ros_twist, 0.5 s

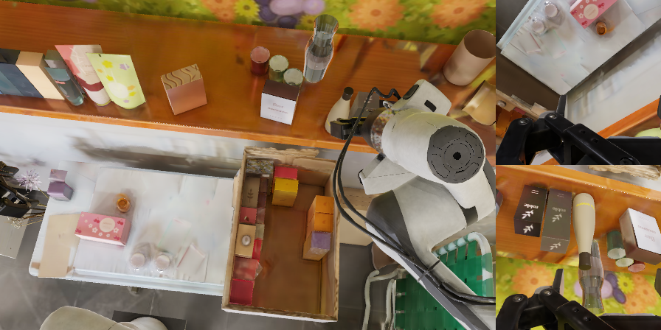R 488 -140 602, 56 15 -82, -25 97 0, 88. L 290 533 519, 22 -22 -95, 71 71 0, 87. Camera 68 37 1350, 37 4 -93, 12 -99 0

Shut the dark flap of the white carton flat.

right_twist: {linear: {x: 0.000, y: 0.001, z: 0.000}, angular: {x: 0.00, y: 0.00, z: 0.00}}
right_gripper: {position: 0.088}
left_twist: {linear: {x: 0.000, y: 0.000, z: 0.000}, angular: {x: 0.00, y: 0.00, z: 0.00}}
left_gripper: {position: 0.087}
